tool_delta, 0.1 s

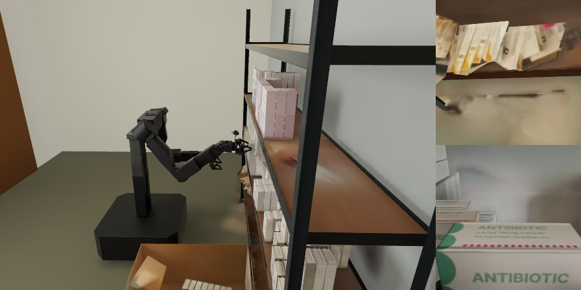R 199 626 1685, 100 1 -4, -4 0 -100, 76. L 22 992 2214, 83 55 9, 2 13 -99, 99. Base. Camera 854, 0 34 94, 100 0 0

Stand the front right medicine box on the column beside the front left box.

R497471501502500500495 B500500500
